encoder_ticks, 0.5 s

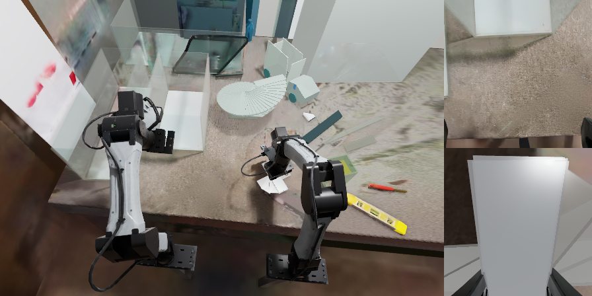R joints 11 111 75 -54 0 -18, 344 -161 25, 1 0 -100, 50 -87 1, 43. L joints 12 78 99 -85 7 11, 277 270 303, 46 -2 -89, -1 -100 2, 98. Camera -127 35 937, 54 3 -84, 9 -100 2
2178,3314,2903,1438,2051,1838,43,2182,2934,3172,1086,2123,2172,98

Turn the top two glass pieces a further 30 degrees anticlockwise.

2177,3309,2903,1434,2047,1825,56,2182,2934,3172,1086,2123,2172,98
